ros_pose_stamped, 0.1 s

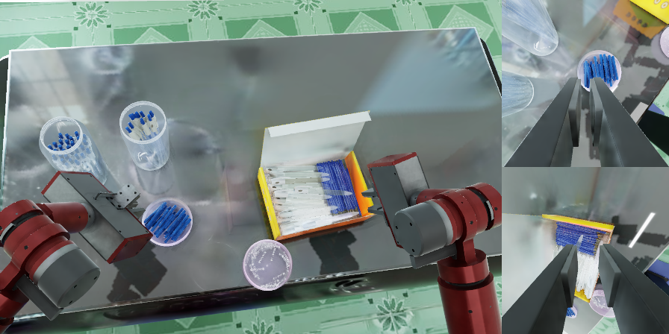R 497 -333 118, 33 8 -94, -89 -29 -34, 21. L 514 99 107, 28 -35 -89, -76 -65 2, 8. Camera 284 1 883, 35 -14 -92, -11 -99 11
right_pose: {position: {x: 0.4974, y: -0.3330, z: 0.1175}, orientation: {x: -0.797, y: 0.579, z: -0.111, w: 0.133}}
right_gripper: {position: 0.0207}
left_pose: {position: {x: 0.5137, y: 0.0995, z: 0.1067}, orientation: {x: 0.885, y: -0.403, z: 0.206, w: 0.107}}
left_gripper: {position: 0.0076}

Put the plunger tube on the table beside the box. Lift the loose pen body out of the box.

right_pose: {position: {x: 0.5270, y: -0.3161, z: 0.0975}, orientation: {x: -0.723, y: 0.682, z: -0.034, w: 0.105}}
right_gripper: {position: 0.0204}
left_pose: {position: {x: 0.5255, y: 0.0728, z: 0.0807}, orientation: {x: 0.873, y: -0.425, z: 0.216, w: 0.105}}
left_gripper: {position: 0.0080}
